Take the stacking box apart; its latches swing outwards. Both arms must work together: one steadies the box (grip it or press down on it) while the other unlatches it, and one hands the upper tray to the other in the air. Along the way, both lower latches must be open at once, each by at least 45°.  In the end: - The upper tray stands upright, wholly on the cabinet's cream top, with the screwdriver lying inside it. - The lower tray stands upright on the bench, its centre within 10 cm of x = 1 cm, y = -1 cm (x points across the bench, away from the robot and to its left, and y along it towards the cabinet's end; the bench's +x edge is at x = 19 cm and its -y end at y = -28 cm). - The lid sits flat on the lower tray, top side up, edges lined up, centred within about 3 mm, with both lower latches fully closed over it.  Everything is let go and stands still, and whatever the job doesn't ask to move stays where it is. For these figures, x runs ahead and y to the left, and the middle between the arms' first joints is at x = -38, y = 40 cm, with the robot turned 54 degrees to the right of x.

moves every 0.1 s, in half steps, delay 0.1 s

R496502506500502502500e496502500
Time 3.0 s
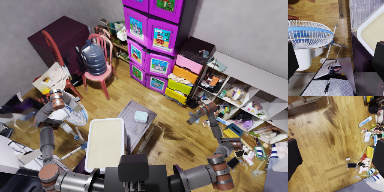C557 R603812393502597525575482563072e644790333 L385746388499597526576517438072e337733352

R493512520502510504500e488508499 L504500496
R478524543506516510500e474518499 L502500496
R463536562507522514500e458526500
R453546574509528516500e442530501
R442558584509532518500e428534501
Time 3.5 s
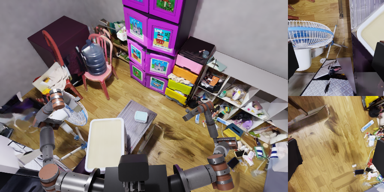C557 R595817405496595531584487552072e636794334 L385746388499597526576517438072e337733352

R434568587509534518500e418534502
R424578587509534516500e406532500
R410586582511532513500e396528499
R399590570512526511500e390522495
R385588555512520507500e388516493
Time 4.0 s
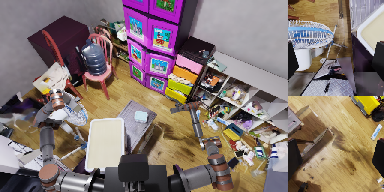C557 R573837430492589544597497523072e611801334 L385746388499597526576517438072e337733352

R372582542512516505500e386506493
R359570528512508505500e386500489
R351558513514500503500e393494485
R346546501516496501500e401488482
R344530489516492503500e409484482
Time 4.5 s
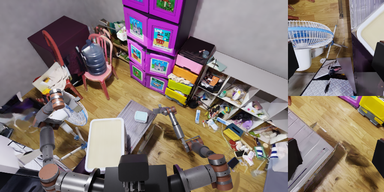C557 R534854440492582557599500515072e581802332 L385746388499597526576517437072e337733352

R349518479516488503500e419482480
R371512474514486503500e435484481
R393506475512488503500e447484484
R421502476506492502500e460488488
R459502486504494500500e480494493
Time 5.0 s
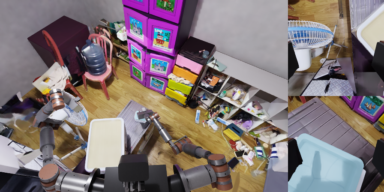C557 R495856434481572567596500527072e561797327 L385746388499597526576517437072e337733352

R492506496e496500496
R510510498
R512508499
R512508499
R512510501
R512510501
R514508501
R514508501
R512508501
R512508501
R512508501
R512510501
R512510499
R512508499
R512508501
R514508501
R514510501
R512510501
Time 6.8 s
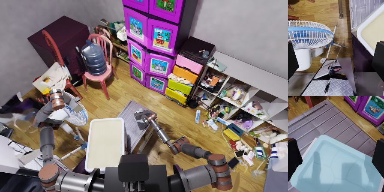C557 R492856433480571568596500528072e558796327 L385746388499597526576517437072e337733352

R512508499
R512508499
R512510501
R514510501
R512508501
R512508501
R512508501
R514508501
R516526499e506504500
R520560497e510504502
R522564495e510502504
R520538497e508504502
R514512501
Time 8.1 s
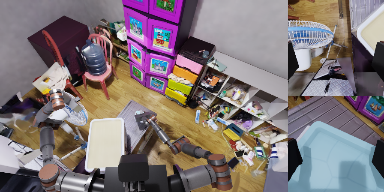C557 R493863433479571568596500529072e559796327 L385746388499597526576517437072e337733352

R514508499
R512508499
R512510501
R512508501
R514508501
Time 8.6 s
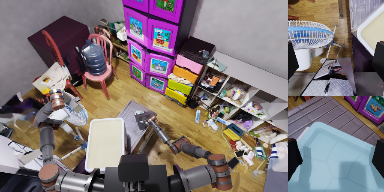C557 R493863433479570568596500529072e559796327 L385746388499597526576517437072e337733352

R514508501
R514510499
R512510499
R512510501
R514508501
R514508499
R512508499
R512510501
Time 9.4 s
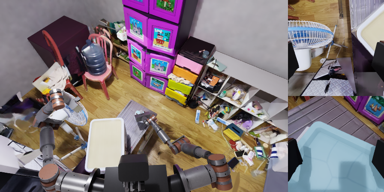C557 R493863433479570568596500529072e559796327 L385746388499597526576517437072e337733352

R512510501
R512508499
R514508499
R520514499496504500500
R526520499
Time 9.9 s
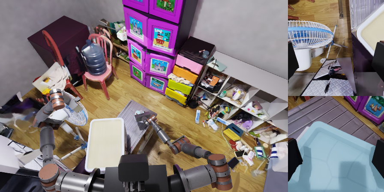C557 R493863433480571568596500529072e560796327 L385746388499597526576517437072e337733352

R516516493498486498500
R509512486498472498500
R509514484498468500500
R509514484498468498500e573510527
R507512482498468498500e567502531
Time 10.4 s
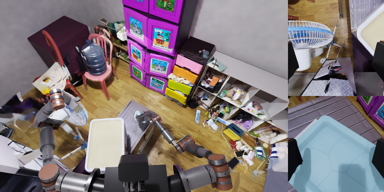C557 R492863431465570562587500549072e570799330 L385746388499597526576517437072e337733352

R511512486500468498500
R509512484498468500500
R507512484498468498500
R505512484498468500500
R505510482498466500500
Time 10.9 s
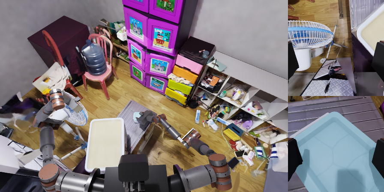C557 R489863426445570546564500577072e582797338 L385746388499597526576517437072e337733352

R512492491496484498500
R512468499
R510480504500516498500
R510500508500530498500
R510508504500534498500
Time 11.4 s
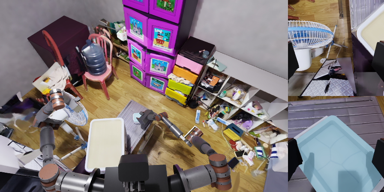C557 R490861425448572546567500575072e584796339 L385746388499597526576517437072e337733352

R506506502500534500500
R504508502500534500500
R506508502498534498500
R504494502498534498500
R504480504500536500500
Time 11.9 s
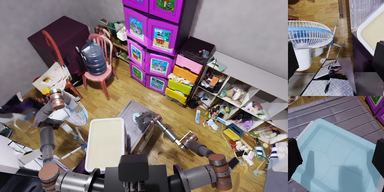C557 R490859426466572561587500549072e574799332 L385746388499597526576517437072e337733352

R504490500500520500500
R506506498
R512510503
R510510502
R500500500500500500500
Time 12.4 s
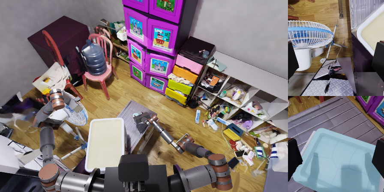C557 R488857426470571563591501542072e568799329 L385746388499597526576517437072e337733352

R500500500
R508506500
R512508501
R512508501
R512508501
R512510501
R508506500
R504502500
R504502500
R504504500
R504504500
R504502500
R504502500
R504502500
R504504500
R504504500
R504502500
R504502502
R504504500
R504502500
R504502500
R506502500
R506504500
R504504500
R504502500
R504502500
R504504500
R504504500
R508520508e502498506
R517550519500498498500e503490516
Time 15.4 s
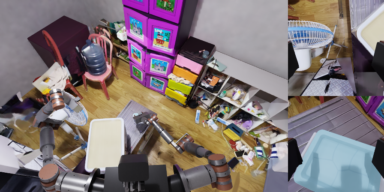C557 R487858427470571563590501543072e568798329 L385746388499597526576517437072e337733352

R521554517e505492516
R516526511e504496510
R506506502
R506504500
R506504500
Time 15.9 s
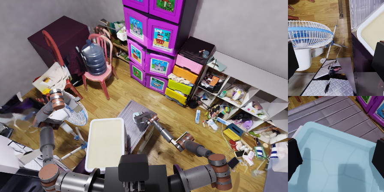C557 R489863430469571564590500544072e569797332 L385746388499597526576517437072e337733352

R506504500
R506504500
R504504500
R504504500
R506504500
R506504500
R504504498
R504504500
R506504500
R506504500
R500506492500486500500
R497506486500472500500
R501506484498470500500
R501506484498470498500
R499504484500470500500
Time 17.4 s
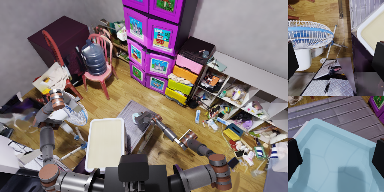C557 R487863427457570556579500561072e576797335 L385746388499597526576517437072e337733352

R501506484500468500500
R501506484498468498500
R501504486498470498500
R499504484500470500500
R499506484500468500500
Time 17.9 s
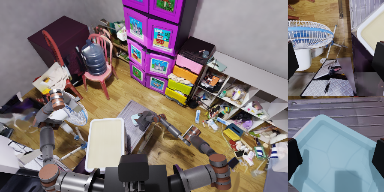C557 R485863422440570539555500584072e582794342 L385746388499597526576517437072e337733352

R499506484498470500500
R497504484498470500500
R497504482500468500500
R497504482500468500500
R500484490498484498500
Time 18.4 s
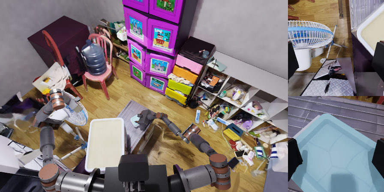C557 R484863419432570522530499595072e581791345 L385746388499597526576517437072e337733352

R502460498
R506474502502516500500
R506496504502532500500
R508510494500534498500
R508508496498534498500
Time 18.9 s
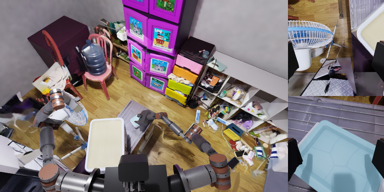C557 R484859417436571528540500591072e585792344 L385746388499597526576517437072e337733352

R504504498500534500500
R504502498500534500500
R502478496500534498500
R500452498500534500500
R500468500502520500500
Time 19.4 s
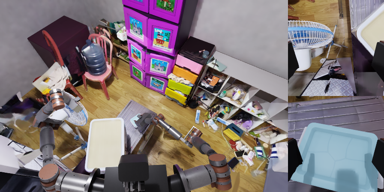C557 R485857417449572548568500573072e586797339 L385746388499597526576517437072e337733352

R500496500
R502506500
R502504502
R500500500
hold
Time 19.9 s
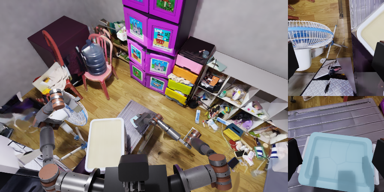C557 R484854417452571550572500569072e584798337 L385746388499597526576517437072e337733352

hold
R504502502
R502504500
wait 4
R500514508e496498502
R495546518e482492505
R495566524e470486509
R499552518e476488507
R500522506e490494504
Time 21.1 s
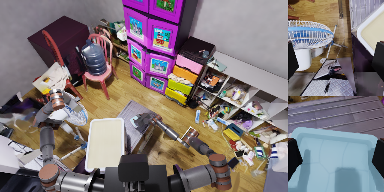C557 R483863422451571551572500569072e580796338 L385746388499597526576517437072e337733352

hold
hold
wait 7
R500504490500490500500
R501504480500480500500
R505502480500478500500
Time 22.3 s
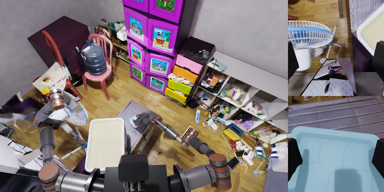C557 R482863420447570548567500574072e581795339 L385746388499597526576517437072e337733352

R505502480500478500500
R505504478498480498500
R505504478498480498500
R505482488500488500500
R504462498
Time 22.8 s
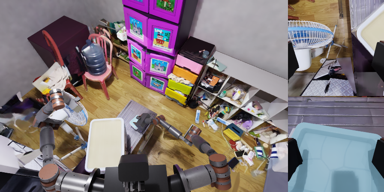C557 R483863414440571537553500585072e586795341 L385746388499597526576517437072e337733352

R502474502500516500500
R502492504502532500500
R498474498502534500500
R496450496500534500500
R496466498500518500500
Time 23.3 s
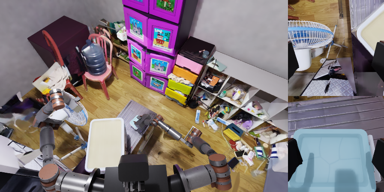C557 R484855415453572551573500568072e586797338 L385746388499597526576517437072e337733352

R496492498
R500502500
R500502502
R500500500
hold
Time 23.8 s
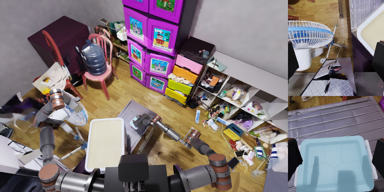C557 R483854414453572551574500567072e584798337 L385746388499597526576517437072e337733352

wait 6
R496502498500500502500e500500500
R488502491498500508500e506500500
R479502481493500516500e512500503
R471502471489502524500e518500503
R468500465487504529500e522502503
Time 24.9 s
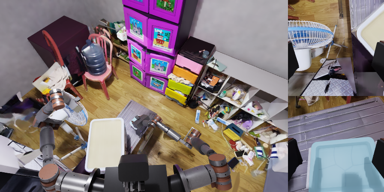C557 R478854410445568549573512567072e587798337 L385746388499597526576517437072e337733352

R470500461483504533500e526502503
R474500459478508537500e530500503
R482498463474512541500e534500504
R491498468472514541500e536498504
R505500476468520541500e538498504
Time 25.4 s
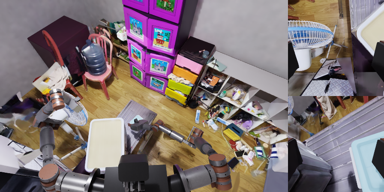C557 R471852400426552541567553553072e595798338 L385746388499597526576517437072e337733352

R519500487468526541500e540496504
R534504502468530539500e540496504
R548510512466532537500e540494504
R561514523468534535500e538494504
R573518533473536529500e538492504
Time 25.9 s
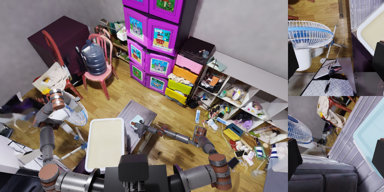C557 R479852401421538549551585516072e604797339 L385746388499597526576517437072e337733352

R582524540473538527500e534492504
R584526540475538525500e532492503
R588528538481534519500e530492503
R581526532485530513500e526494501
R569522527488526509500e520494501
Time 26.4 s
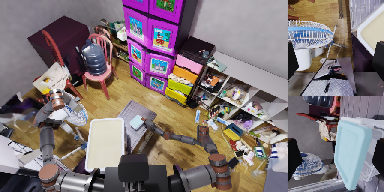C557 R504859413435533568527594480072e613795339 L385746388499597526576517437072e337733352

R551516518492518508500e514496501
R530510509496510506500e508498500
R510504502e502500500
hold
hold
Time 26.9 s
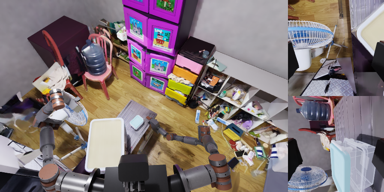C557 R511861415439534572521594474072e616795340 L385746388499597526576517437072e338733352

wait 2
L508504504498498498500e504502502
L525516515494494494500e514506509
L549532526491488488500e525514513
L574548537487482483500e539522520
L596566546481476481500e553530524
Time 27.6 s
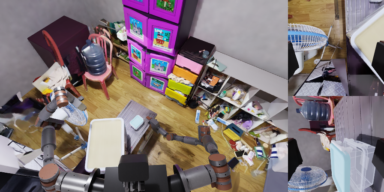C557 R511861415439534572521594474072e616795340 L395752393506598520582507444072e344736355

L612584551477470479500e565536525
L626602554477464479500e573542525
L632618554475460483500e581544522
L636636548475456487500e591546518
L638650540476454489500e596548512
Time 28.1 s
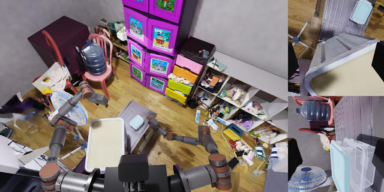C557 R511861415439534572521594474072e616795340 L428781408520598504596481479072e363746360

L635660530478454493500e602548507
L625666522482454499500e606546501
L614662511486456503500e604542495
L602658501490460506500e603538489
L586646494496464506500e595536482
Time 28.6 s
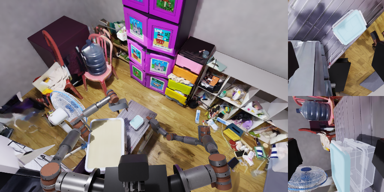C557 R511861415439534572521594474072e616795340 L458820414522598499595479521072e387757361

L577636487498466506500e589532478
L563620485500470506500e585526476
L551598486504476506500e573520475
L541578486506482504500e561514477
L533560487504486504500e551510480
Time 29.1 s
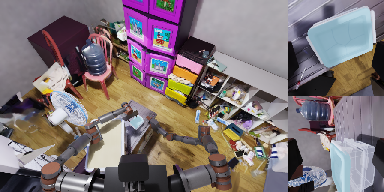C557 R511861415439534572521594474072e616795340 L477854412516598507585483549072e410764355

L520544493504490504500e541506484
L510524494502494502500e518504491
L504508496e506502496
hold
hold
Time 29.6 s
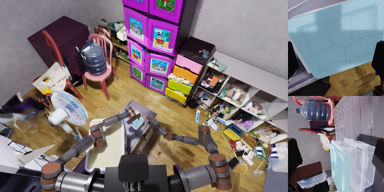C557 R511861415439534572521594474072e616795340 L480860411514599509583483553072e417765352

hold
hold
L500504500500500500460
L500510500500500500460
L500510498500498500460
L500508498500498500468e505520486
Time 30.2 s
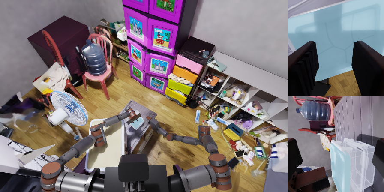C557 R511861415439534572521594474072e616795340 L480861411514599509583483554024e418766352

L500506500500500500484e507522484
L502508496
L500506500
L500506500
L500506500
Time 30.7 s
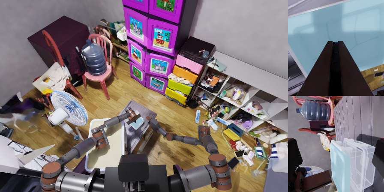C557 R511861415439534572521594474072e616795340 L479863411514599509582483554000e419768349

L500506500
L500504500500498500500e504510492
L500504500e504510492
L502504496
L500502500
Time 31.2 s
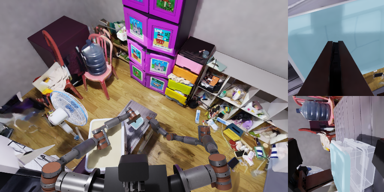C557 R511861415439534572521594474072e616795340 L480864411514599510582483555000e421769348

L500504500
L500504500
L500504500
L500504500
L500504500
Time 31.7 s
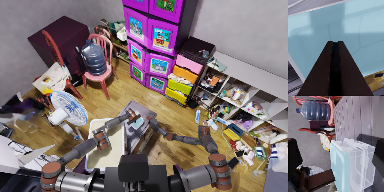C557 R511861415439534572521594474072e616795340 L479865411514599510582483555000e421769348

L500504500
hold
hold
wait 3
R496504508500500500494
R489508514500500500494
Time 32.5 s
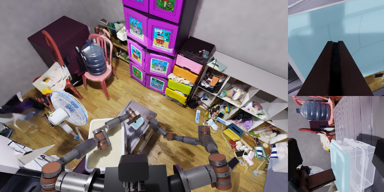C557 R512862416440534572521594474068e615795340 L479865412514599510582483554000e422769348

R485508515500500500493
R485510513500500500494
R485508513500500500493
R485508513500500500494
R485508515500500500493
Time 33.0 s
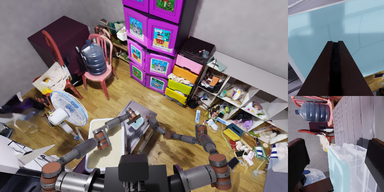C557 R509864420440534573521594474055e609794342 L479865412514599510582483554000e422769348

R485508515500500500494
R485506515502500500492
R487506513500500500494
R483506513
R477502511
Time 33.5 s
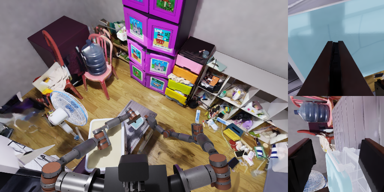C557 R505867424440534573521594473044e602793343 L479865412514599510582483554000e422769348

R478500507
R478500505
R484508501
R490514496
R490516494
